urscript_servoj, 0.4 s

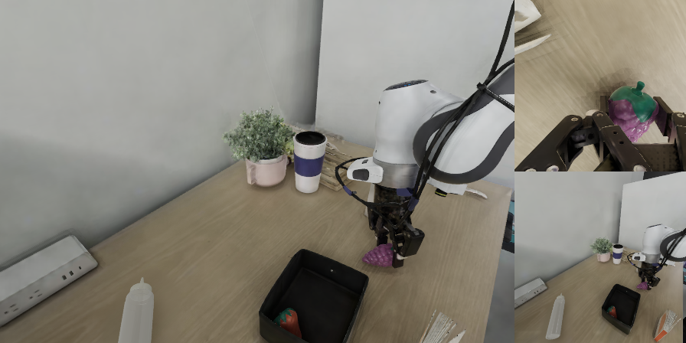R joints -20 36 20 -117 -7 141 -52, 544 26 26, -17 12 -98, -79 58 21, 49. Camera 481 516 507, 55 -64 -53, -77 -63 -3
servoj([-0.3444, 0.6361, 0.3452, -2.0382, -0.1208, 2.4671, -0.9028])
rq_move(115)

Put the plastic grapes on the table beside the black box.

servoj([-0.3454, 0.6312, 0.3464, -2.0387, -0.1195, 2.4622, -0.9047])
rq_move(215)
